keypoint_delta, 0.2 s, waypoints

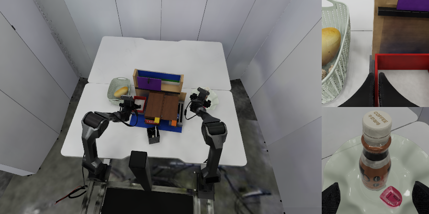R 313 941 652, 41 61 68, 86 0 -52, 80. L -170 970 641, 15 50 85, 99 -6 -14, 3. Camera 1065, 2 85 52, 100 -3 0

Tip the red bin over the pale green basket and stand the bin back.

R496490493479502501493507507 L506502500488501502497498501
